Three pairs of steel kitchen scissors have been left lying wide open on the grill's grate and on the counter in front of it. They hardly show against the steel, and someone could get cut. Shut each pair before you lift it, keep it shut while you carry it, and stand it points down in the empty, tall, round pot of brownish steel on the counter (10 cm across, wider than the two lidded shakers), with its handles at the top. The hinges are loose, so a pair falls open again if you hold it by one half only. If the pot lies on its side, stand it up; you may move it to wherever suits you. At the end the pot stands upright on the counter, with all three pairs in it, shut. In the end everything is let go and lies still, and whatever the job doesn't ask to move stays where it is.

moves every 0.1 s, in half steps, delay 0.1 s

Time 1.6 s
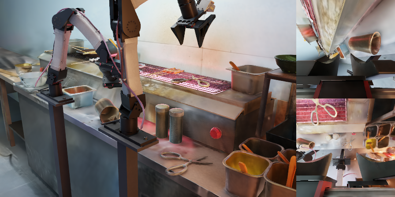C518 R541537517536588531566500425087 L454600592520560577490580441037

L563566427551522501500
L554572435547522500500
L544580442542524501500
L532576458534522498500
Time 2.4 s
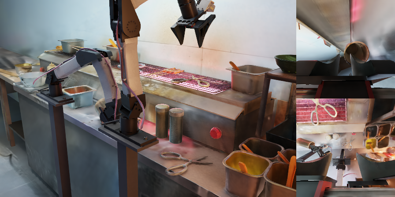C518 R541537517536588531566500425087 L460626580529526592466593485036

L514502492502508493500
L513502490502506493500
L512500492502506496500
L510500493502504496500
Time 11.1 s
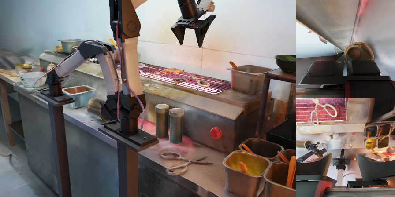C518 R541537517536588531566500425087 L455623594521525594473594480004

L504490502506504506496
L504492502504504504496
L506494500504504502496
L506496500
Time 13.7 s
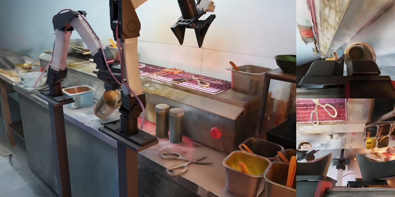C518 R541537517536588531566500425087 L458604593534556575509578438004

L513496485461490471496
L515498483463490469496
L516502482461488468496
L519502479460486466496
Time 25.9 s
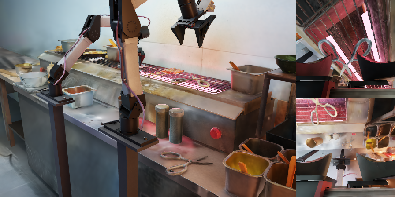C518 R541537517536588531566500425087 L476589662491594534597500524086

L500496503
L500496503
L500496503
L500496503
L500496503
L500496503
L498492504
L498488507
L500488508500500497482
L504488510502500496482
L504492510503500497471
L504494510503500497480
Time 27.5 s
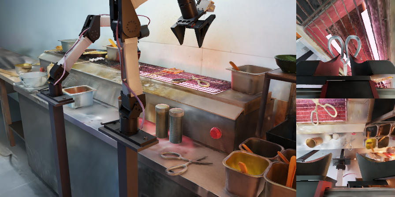C518 R541537517536588531566500425087 L477588662493595532597499524030

L500508506499500499469
L500508503499500501470
L497506503499500501473
L497504503499500501473
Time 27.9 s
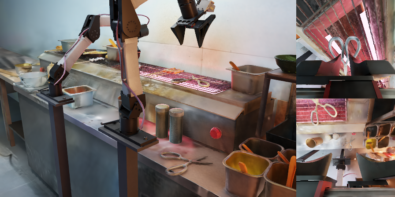C518 R541537517536588531566500425087 L477588663495595532597498524027

L496496501499500501473
L494488500
L496478501
L494472503
L497482503
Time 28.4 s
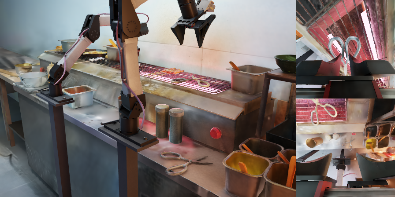C518 R541537517536588531566500425087 L476585662494595531597499524027

L500494506
L498502504
L500504506
L498506504
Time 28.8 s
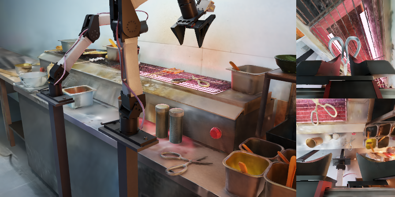C518 R541537517536588531566500425087 L476583662494595531597498524027

L498506504
L498506504
L498506504
L498506504
L498504504
L500506503
L501506501
L500508500
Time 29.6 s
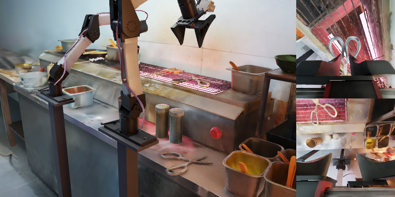C518 R541537517536588531566500425087 L476582662495595531597497524027

L500508500
R500510497499502501500 L503496494501502501490
R500520494 L505482490506504500490
R499552487497508506500 L515466466518514499490
R496574479497514506500 L523452445531524498490
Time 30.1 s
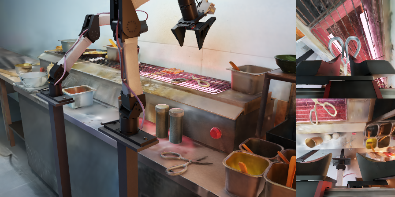C518 R541541517534589530566500425087 L476583663495594533597497524027

R490604469497520508500 L519442410541534497490
R490624460495526510500 L514428393550540494490
R487638457495528510500 L502426385557542490490
R487642454495530510500 L492436387563542488490
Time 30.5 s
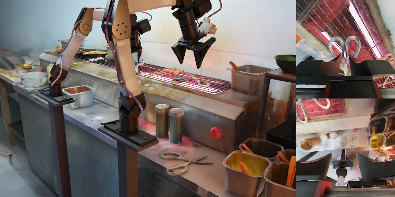C518 R540559513532591526559502420087 L483579649507587549599490504027

R484642454494530508500 L485446379568544488490
R484642454494528508500 L482452374573544486490
R481642454494528508500 L477454373574544485490
R480642453494530508500 L468456376577542485490
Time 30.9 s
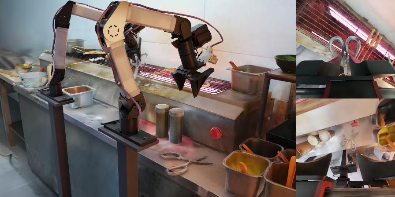C518 R539584507531593520548503412087 L487572627536562569593478471027

R479642454496530507500 L458460380575538486490
R477644453496530507500 L451466381574534491490
R472648450494530511500 L448472387569530495490
R466650447493530513500 L448476392565526499490
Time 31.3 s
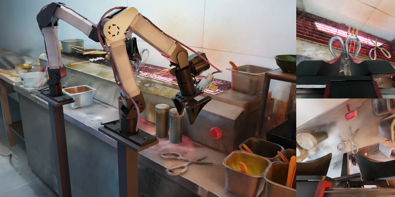C518 R538609501533593514534503406087 L488566602565527571576477440027

R463640452493528510500 L447486407556522504490
R459630456493524510500 L449494417552520508490
R461602465495518510500 L455514444544514511490
R465580472495514510500 L463536458536510515490
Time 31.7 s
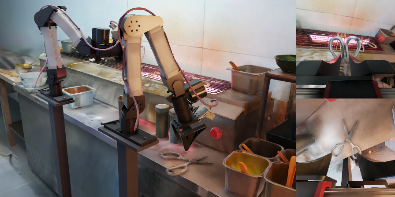C518 R534632495532594509522502403087 L484560583577502564563484424027

R475552482497508506500 L471554481529504519490
R481534488496506504500 L476552489521504516490
R488518490497504503500 L482534495514502512490
R492508491 L485522495508502509490
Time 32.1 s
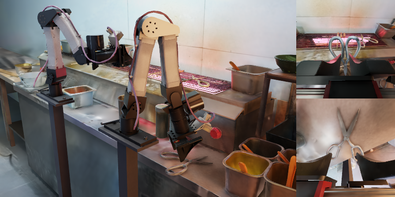C518 R531640493530595507519501402087 L482565580578498562562496422027

R493504493 L486514494506504506490
R493504493 L486512494
R494504494 L487512493
R493504493 L487512493
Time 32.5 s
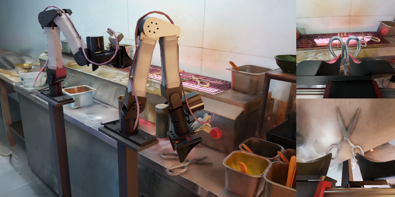C518 R531641493530595507519501402087 L481566580578498562562500422027

R493504493 L492506494
R497502494 L494502497
L496498498
L497496500
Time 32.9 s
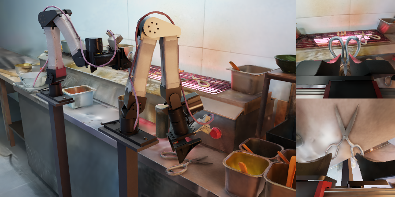C518 R530641492529595506518501402087 L480568580579499561561502421027

L500494500
L500492500
L500494500
L500494500
L500496500
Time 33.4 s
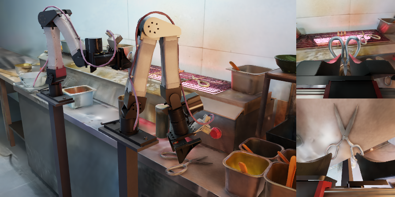C518 R530641492529595506518501402087 L480568580579499561561501421027

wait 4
R500512500500506500500 L500510500
R499526499500510500500 L500522500499500501490
R492532497500510503500 L500558500498500504490
R487528495498506504500 L501590501497500508490
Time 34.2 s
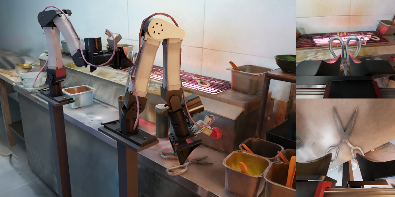C518 R531644492531595506515501401087 L480567580579498561561498421027

R489520497 L503624500498500513490
R493516498 L503634503497498511490
R493510498 L504636504497498511490
R493504498 L501634507495500513490
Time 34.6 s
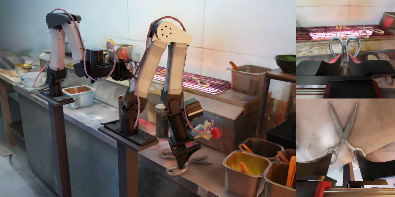C518 R530647492530595505513501401087 L480583579579501561561499421027

R496500498499500501482 L500616508495500510490
R496500498499500501482 L501600507496500507490
R494500500500500500471 L501576507497500506490
R492500500500500500480 L501560507498498507490
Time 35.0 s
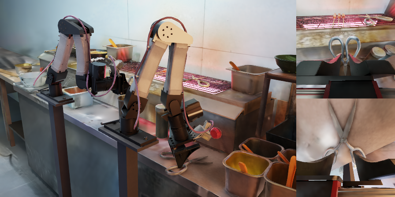C518 R530647491530595504513500401062 L480601579580505560560500420027

R479500498500500506470 L503538509498498504514
R470498498498500510480 L504526507
R459498497498500516489 L504520507499498501512
R456498497500500517500 L504522507
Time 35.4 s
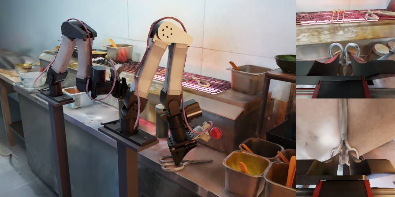C518 R527648490526597502512499401032 L480603579580506560560500420040

R462500500501498516500 L504522507
R463502502502498514500 L504522507
R473504504503498511500 L504516507
R477506505503498509500 L504508504
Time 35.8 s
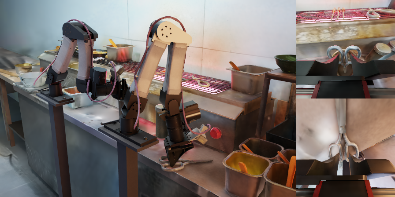C518 R524648489521598501511498401032 L480605579579507561561500421040

R477504505503498509468 L503504503
R476504504503498509468
R477504502501496510479
R477504502500496508479
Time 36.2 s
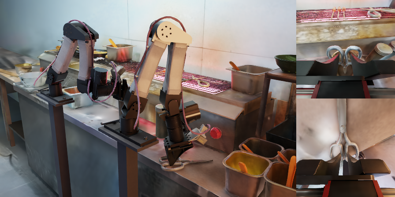C518 R523648490521598501511499401022 L480605580579507561561500421040

R480494502501496507479
R480486502501498507490
R487474504
R507464507
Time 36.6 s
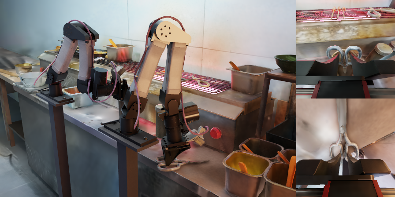C518 R517647488513599500511498401023 L480606580579507561561500421040

R522470512505498490490
R528480512506498489490
R521490510503498492490
R520490509504498493490
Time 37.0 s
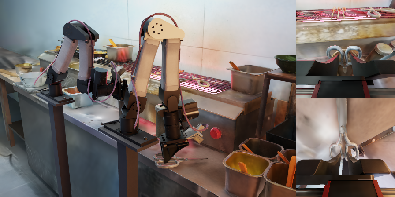C518 R518644489513599500511499401023 L480606580579507561561500421040

R520490509503498492490
R520490509503498492490
R518492508503498492490
R513496505
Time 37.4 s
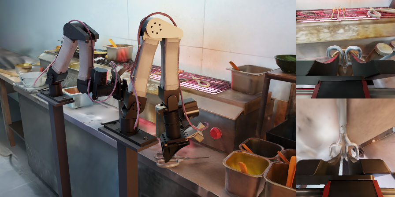C518 R519644489515599501512499401023 L480606580579507561561500421040

R508498503
R507498504
R507498502
R504500502
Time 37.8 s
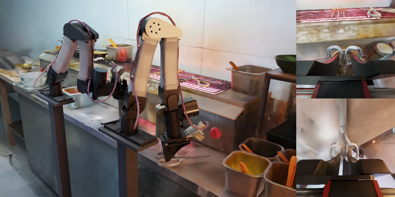C518 R520643490516599502512500401023 L480606580579507561561500421040

hold
hold
hold
hold
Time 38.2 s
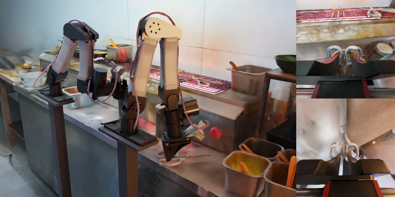C518 R520643490518598502512500401023 L480606580579507561561500421040

R500492500 L489496491
R501482501 L478490482
R498454504493492498490 L458472473
R500432511487486495490 L439450467
R501412518475470482490 L420416494497492491500
